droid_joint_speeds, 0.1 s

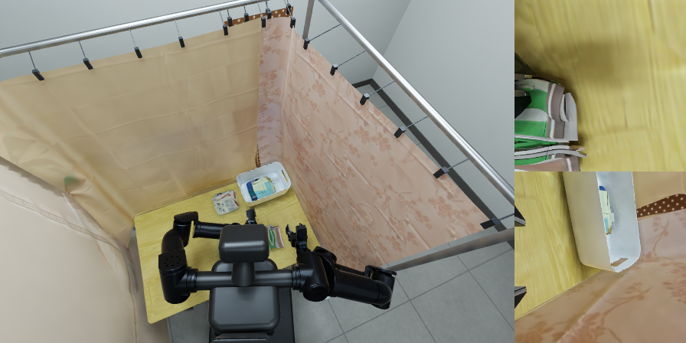R joints 29 -68 37 -128 -48 -9 -46, 299 -249 152, 85 8 -53, 9 -100 0, 59. L joints -49 20 -103 -94 137 -7 55, 273 -73 31, 5 -26 -97, 16 -95 26, 10. Camera -88 -40 1470, 49 -1 -87, -2 -100 0

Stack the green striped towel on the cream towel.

[0.00, 0.00, 0.00, 0.00, 0.00, 0.00, 0.00, 0.44, -0.02, 0.22, 0.17, -0.56, 0.03, -0.32, 0.23, 1.00]
